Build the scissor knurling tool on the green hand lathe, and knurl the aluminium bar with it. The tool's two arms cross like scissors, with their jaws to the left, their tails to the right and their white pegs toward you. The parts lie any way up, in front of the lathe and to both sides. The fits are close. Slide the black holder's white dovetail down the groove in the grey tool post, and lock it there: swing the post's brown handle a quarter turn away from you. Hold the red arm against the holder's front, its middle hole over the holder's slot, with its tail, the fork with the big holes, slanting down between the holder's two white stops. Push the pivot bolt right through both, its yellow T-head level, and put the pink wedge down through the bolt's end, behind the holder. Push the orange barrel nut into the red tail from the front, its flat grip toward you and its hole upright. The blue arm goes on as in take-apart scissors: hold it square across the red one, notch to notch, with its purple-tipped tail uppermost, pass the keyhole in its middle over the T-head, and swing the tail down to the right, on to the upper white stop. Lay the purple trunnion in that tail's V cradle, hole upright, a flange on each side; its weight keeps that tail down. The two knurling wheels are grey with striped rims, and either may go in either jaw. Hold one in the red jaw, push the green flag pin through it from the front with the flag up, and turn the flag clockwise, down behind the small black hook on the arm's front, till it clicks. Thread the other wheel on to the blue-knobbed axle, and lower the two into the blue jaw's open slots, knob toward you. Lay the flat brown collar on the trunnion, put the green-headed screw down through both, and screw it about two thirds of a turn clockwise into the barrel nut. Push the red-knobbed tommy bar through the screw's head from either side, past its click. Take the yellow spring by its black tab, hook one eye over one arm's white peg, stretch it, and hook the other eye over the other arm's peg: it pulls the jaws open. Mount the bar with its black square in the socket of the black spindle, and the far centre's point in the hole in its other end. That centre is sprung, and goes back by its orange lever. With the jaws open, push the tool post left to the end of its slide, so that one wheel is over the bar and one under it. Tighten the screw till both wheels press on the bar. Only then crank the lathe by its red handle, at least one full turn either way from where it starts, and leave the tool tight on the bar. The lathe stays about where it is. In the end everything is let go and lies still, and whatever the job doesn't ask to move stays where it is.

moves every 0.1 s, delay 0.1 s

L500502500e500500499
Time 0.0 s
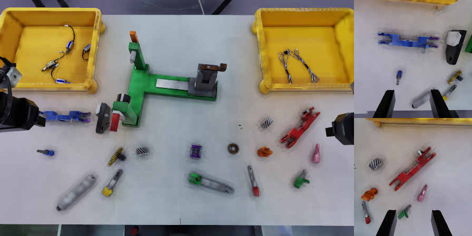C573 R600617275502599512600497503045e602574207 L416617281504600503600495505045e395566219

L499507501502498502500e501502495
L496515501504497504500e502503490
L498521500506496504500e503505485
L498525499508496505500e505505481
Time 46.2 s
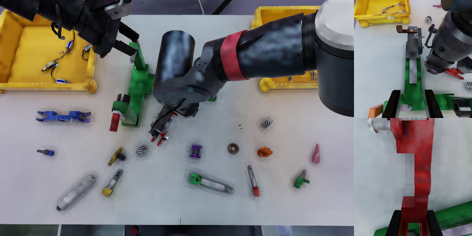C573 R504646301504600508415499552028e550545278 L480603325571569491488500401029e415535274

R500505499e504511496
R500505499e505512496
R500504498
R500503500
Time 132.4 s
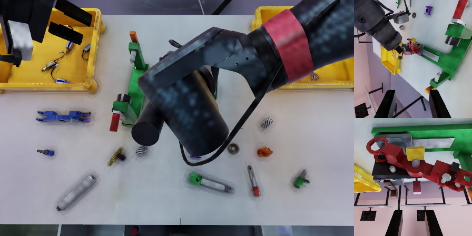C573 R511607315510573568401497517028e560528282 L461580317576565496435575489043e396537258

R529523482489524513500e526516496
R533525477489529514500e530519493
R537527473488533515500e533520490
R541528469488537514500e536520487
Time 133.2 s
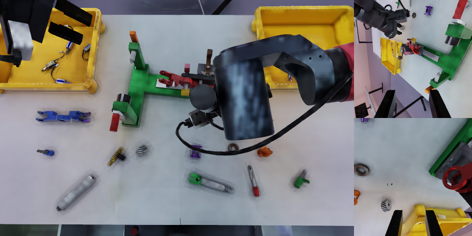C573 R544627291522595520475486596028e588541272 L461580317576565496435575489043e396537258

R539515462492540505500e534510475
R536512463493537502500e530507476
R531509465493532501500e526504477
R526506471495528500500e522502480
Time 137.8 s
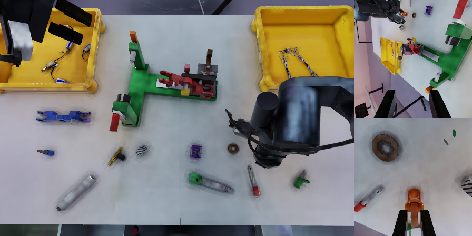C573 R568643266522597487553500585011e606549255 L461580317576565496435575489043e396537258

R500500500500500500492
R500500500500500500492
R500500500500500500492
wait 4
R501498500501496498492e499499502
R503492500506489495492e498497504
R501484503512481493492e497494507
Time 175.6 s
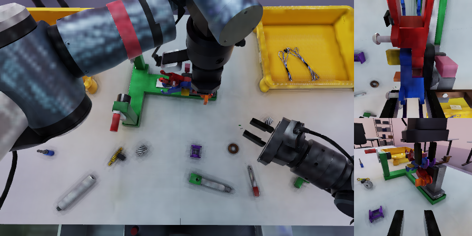C573 R546622281420520557558499581024e619549233 L522618309507600499512500599033e462549277

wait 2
L499476500
L498453500
L501465502
L501490501
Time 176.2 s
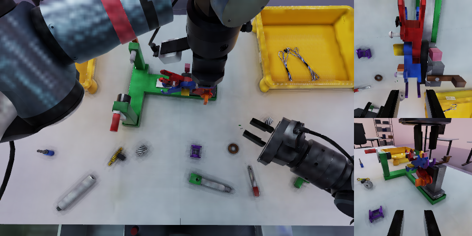C573 R546622281420520557558499581024e619549233 L522606310507600500512499599032e461546278

L499501498
L499501498
L500501498
L500501498
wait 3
R500499501500501501500e500500500
R499496504501502502500e500501500
R497491509503504502500e499501500
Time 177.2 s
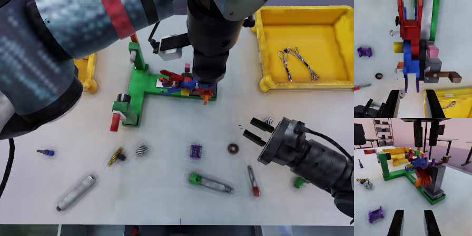C573 R546622281421520558559499581024e619549233 L522607309507600500512499599032e461546279

R497486514504507503500e499501500
R497482517505509505500e499502500
R498479520506511505500e498503500
R500478521506513505500e498503500
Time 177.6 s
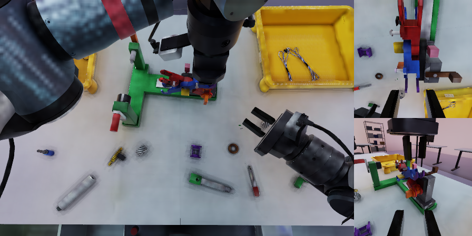C573 R546614289428510569569496572024e618550233 L522607309507600500512499599032e461546279

R502478523505515505500e498504500
R505479524505516504500e498504500
R509479523504518503500e498504501
R512483522502519501500e498504501
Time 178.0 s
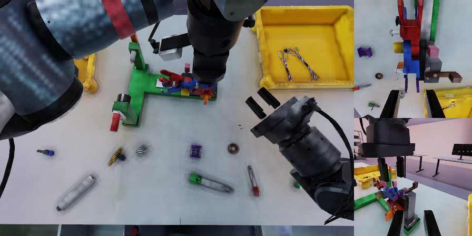C573 R549605299447501585585494553024e617552234 L522607309507600500512499599032e461546279

R514487520500520500500e497504501
R516491517498521499500e497505500
R517496512495520498500e497505500
R517502507492519496500e497504500
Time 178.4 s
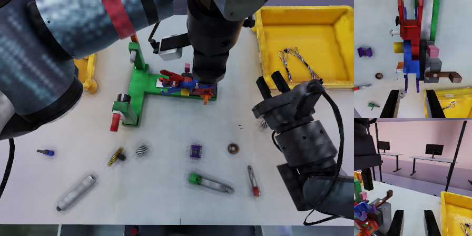C573 R556601307475505597597492525024e616553234 L522607309507600500512499599032e461546279

R516508502490517494500e497505501
R514512497487515494500e497505500
R512515492484514493500e497505500
R508517486483511492500e497505501
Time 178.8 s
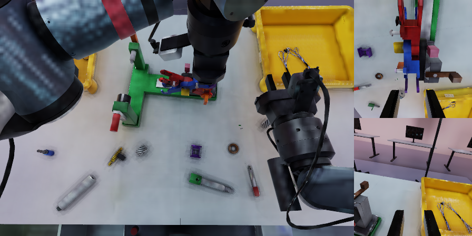C573 R562605307498522598599484506024e615555234 L522607309507600500512499599032e461546279

R504518482481508492500e497505501
R501518478480505492500e497504500
R498517475480502493500e497504500
R496517472480500493500e497504500
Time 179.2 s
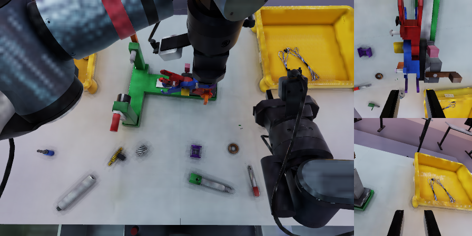C573 R564614297513551585595470504024e614556235 L522607309507600500512500599032e461546279

R494515472481498493500e497505501
R493513471482496494500e497504500
R493509472483496495500e498504500
R493507474485495495500e497504500
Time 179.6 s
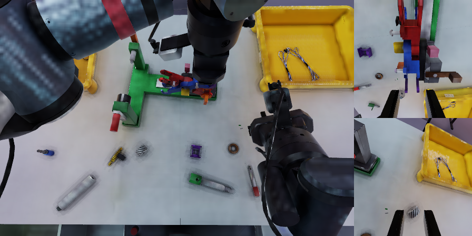C573 R562619287515569571592464516024e613557235 L522607309507600500512500599032e461546279

R493506478488495496500e498503500
R494505481490496497500e498502500
R495502486493496498500e499501500
R497501493496498500500e500500500
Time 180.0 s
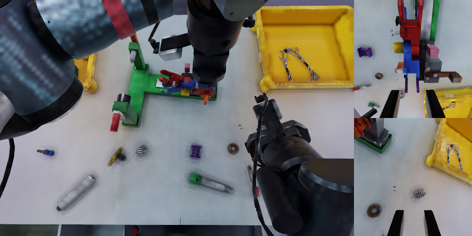C573 R559621278515579560588462528024e613559235 L522607309507600500512500599032e461546279

R499500497e500500500
hold
hold
hold
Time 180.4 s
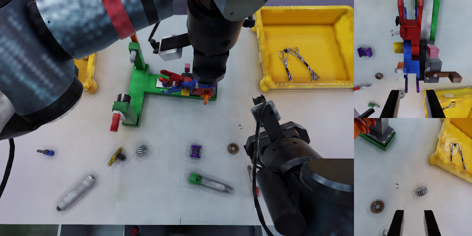C573 R558621277514580558588463530024e612559236 L522607309507600500512500599032e461546279

hold
R498503499498498499500e498502502
R491511499495494497500e493505507
R481519499491489495500e486510514
R471525498486483494500e480512520
R463527497484479495500e475512525
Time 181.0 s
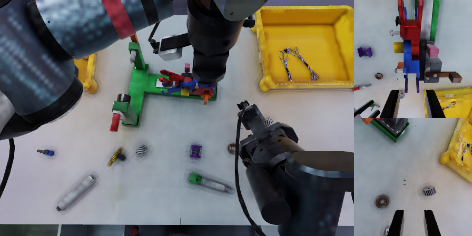C573 R553627276512586550580462546024e608561239 L522607309507600500512500599032e461546279

R458526496483476495500e470511529
R454523494482474495500e465509531
R452518493482473496500e463506532
R454512492484474498500e463503529
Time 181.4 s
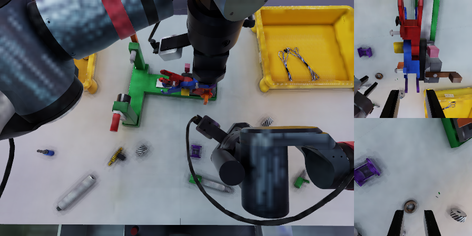C573 R536638272505596527553474580024e596566250 L522607309507600500512500599032e461546279

R458506491486476499500e466500525
R464503491488480500500e469498521
R472500494491485500500e476497516
R484499497496491500500e485498510
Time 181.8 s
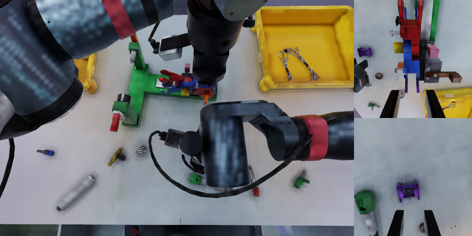C573 R520641267501600507523493597024e583566260 L522607309507600500512500599032e461546279

R493499500499497500500e494499504
hold
hold
hold
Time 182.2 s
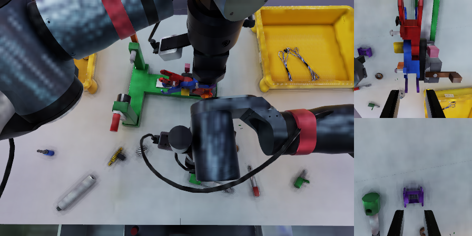C573 R517641267501600505518495598024e580566262 L522607309507600500512500599032e461546279

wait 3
R500504500500500500521
R500507500500499500521
R500509499500499500511
R500509498
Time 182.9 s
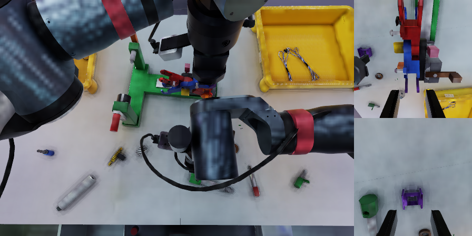C573 R517643267501600505517495598045e580566262 L522607309507600500512500599032e461546279

R500505498
R501505498
R501506499499500501500
R500506499
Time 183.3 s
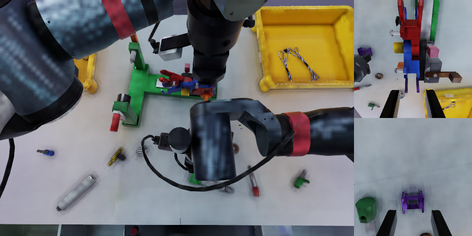C573 R517645267500600505517495598045e579567261 L522607309507600500512500599032e461546279

R501506499
R500506499
R500505499
R500505499
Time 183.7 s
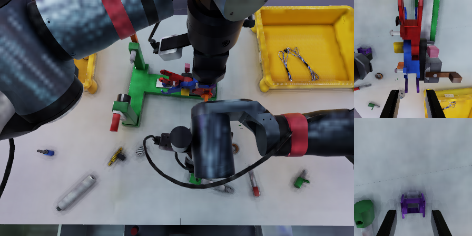C573 R517647267500600504517496598045e579567261 L522607309507600500512500599032e461546279

R500505498
R500504498
R500504499
R501504499
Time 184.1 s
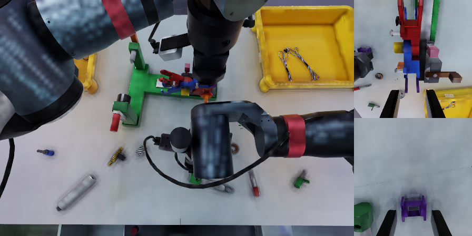C573 R517648267500600504517496598045e579568260 L522607309507600500512500599032e461546279

R501504499
R500503499
R500503499
R500503499
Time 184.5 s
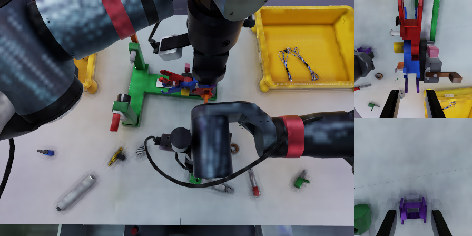C573 R517649267500600504517496598045e579568260 L522607309507600500512500599032e461546279

R500504499
R500504499
R500503499
R500503499
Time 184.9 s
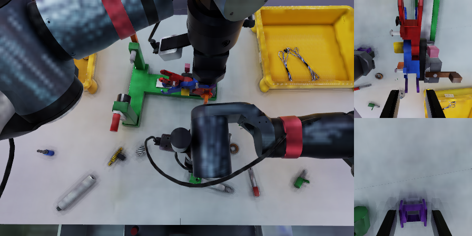C573 R517651267500600504518496598045e579568260 L522607309507600500512500599032e461546279

R500504499
R501503499
R500502498
R500501499
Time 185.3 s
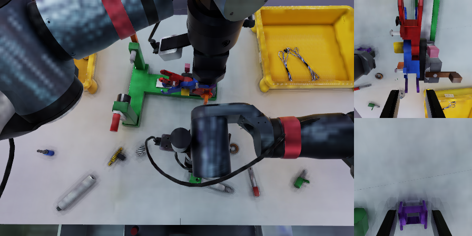C573 R517651267500600504517496598045e579569260 L522607309507600500512500599033e461546279

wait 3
R500501499500499500460
R500501499500499500460
R501500500500500500464
R501500500500500500464
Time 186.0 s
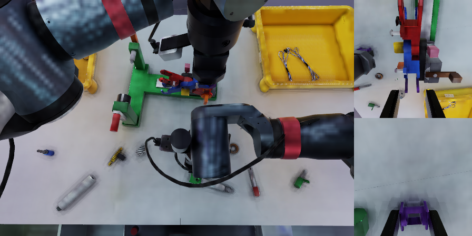C573 R517651267500600505517496598036e579569259 L522607309507600500512500599033e459545279

R500500499500500500464
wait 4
L494497503e495498502
L480489510e482493505
L460477520e467485509
L445467526501499500500e454478510
L436459525e446472507
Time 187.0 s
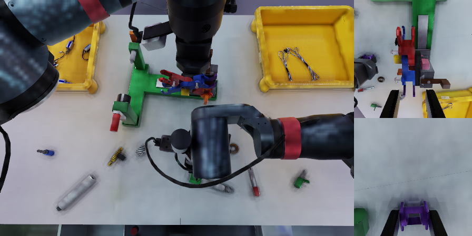C573 R517651267500600504517496598036e579569259 L511601314507600498513501599033e451541281

L432455519e443469502
L433455512e445469496
L441459506e452471492
L454467501e463477490
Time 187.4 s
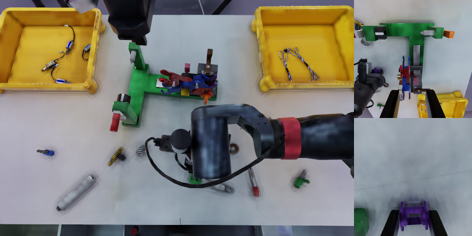C573 R517651267500600504517496598036e579569259 L484584319507600498512501599033e431530281

L472479500e477485493
L489491500e491493497
L498497500
hold
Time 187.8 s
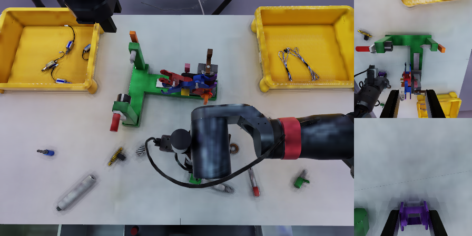C573 R517651267500600504517496598036e579568260 L474577319507600499511500599033e422525279

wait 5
R502497503499500499490e500498502
R505487511498499498490e501491508
R507473523497499498490e503481516
R508459530495498498490e504473522
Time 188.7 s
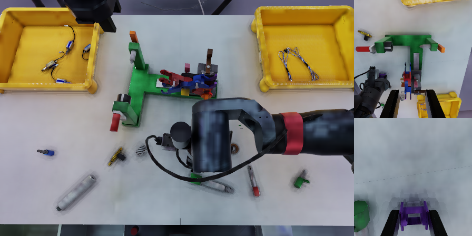C573 R520647270503600500516500599036e579564263 L474577319507600499512500599033e421525279

R507448531494496499490e505468523
R503441529494495500490e505465522
R501438523494494502490e504464520
R499441517495494503490e505466516
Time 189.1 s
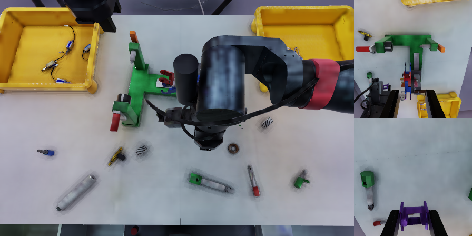C573 R522624279504599488508512599036e581553271 L474577319507600499512500599033e421525279

R499452512496495503490e504473511
R498470507498496503490e502483506
R499487505e501493503
R499496503
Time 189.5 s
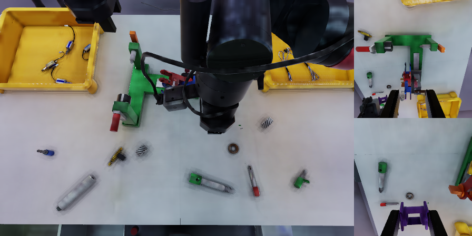C573 R522611281503599484502516599036e582545274 L474577319507600499512500599033e421525279

R498498502
R498498502
R499498502
R499498502
R499498501
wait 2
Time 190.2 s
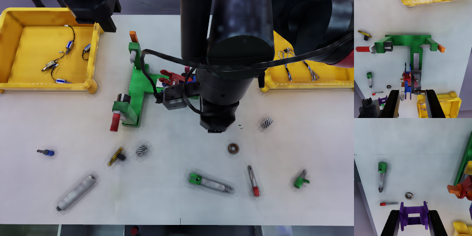C573 R522611282502599484502516599036e583544274 L474577319507600499512500599033e421525279

hold
R500499527505504503490e503495501
R506496578515511508490e509487501
R514492591518512508490e511485500
R512493547510507503490e506492500
R503498509
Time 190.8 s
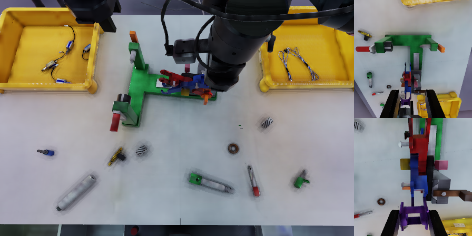C573 R525609307492600502513499599036e585540274 L474577319507600499512500599033e421525279

hold
hold
hold
R500502500
R500503500
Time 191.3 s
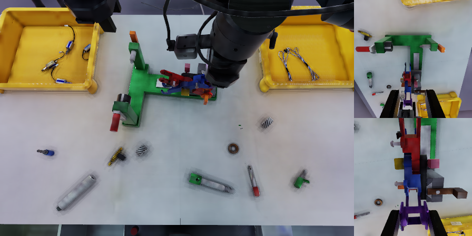C573 R525608309492600503514498599036e586540274 L474577319507600499512500599033e421525279

R499503500
R500503500
R500504500
R500504499
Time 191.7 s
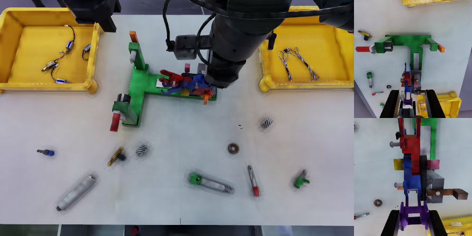C573 R525609309492600503514498599036e586540274 L474577319507600499512500599033e421525279

R500503499
R500503500501500501490
R500504500
R501504499
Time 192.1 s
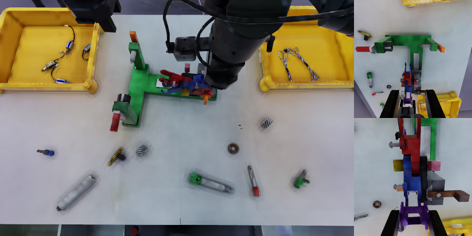C573 R525610309491600504514497599036e586541274 L474577319507600499512500599033e421525279

R500503499
R500502499
R500503500
R500503500
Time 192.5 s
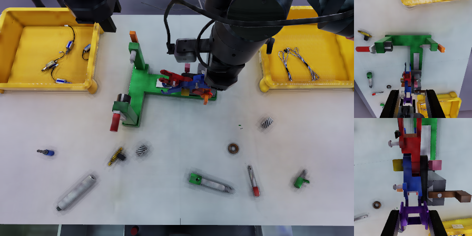C573 R525611309491600504514497599036e586541274 L474577319507600499512500599033e421525279

R500504499
R500504500
R500504500
R501503500
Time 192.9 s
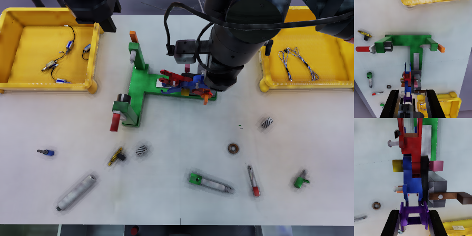C573 R525612309491600504514497599036e586542274 L474577319507600499512500599033e421525279

R501503499
R500503500
R500504500
R500504500
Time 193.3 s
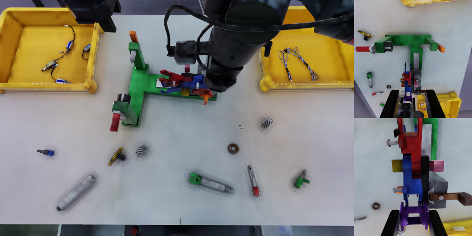C573 R525613309491600504514497599036e586542274 L474577319507600499512500599033e421525279

R501504499
R501503500
R500503500
R500504500
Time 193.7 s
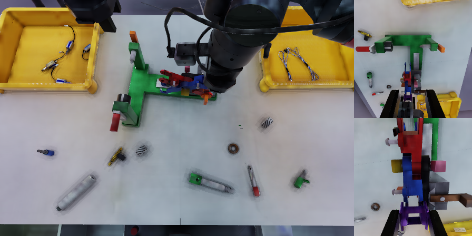C573 R525614309491600504514497599036e586543273 L474577319507600499512500599033e421525279

R500504500
R501504500
R500503500
R500503500
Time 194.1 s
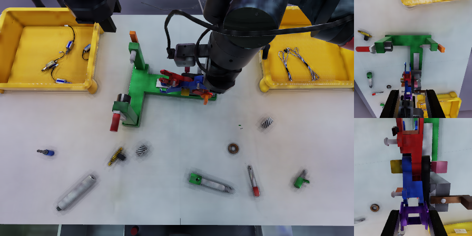C573 R525615309491600504514497599036e585543273 L474577319507600499512500599033e421525279

R500503500
R501504500
R501504500
R501504500
